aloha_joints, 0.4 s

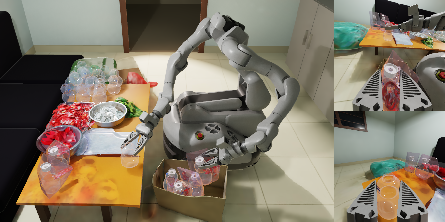R joints 3 10 -101 -54 69 5 -24, 564 396 430, 63 70 -33, 74 -67 -1, 80. L joints 116 13 -53 -111 -29 10 -59, 188 475 385, 74 -30 -60, -25 -95 16, 63. Camera 482 1571 1470, -8 -82 -56, -99 10 0
[2.030, 0.231, -0.921, -1.933, -0.507, 0.166, -1.027, 0.52, 0.051, 0.175, -1.757, -0.943, 1.204, 0.093, -0.415, 0.66]

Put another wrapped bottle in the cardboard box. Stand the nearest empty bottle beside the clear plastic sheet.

[1.890, 0.257, -0.797, -1.676, -0.399, 0.001, -1.028, 0.47, 0.008, 0.229, -1.768, -0.814, 1.183, 0.141, -0.360, 0.61]
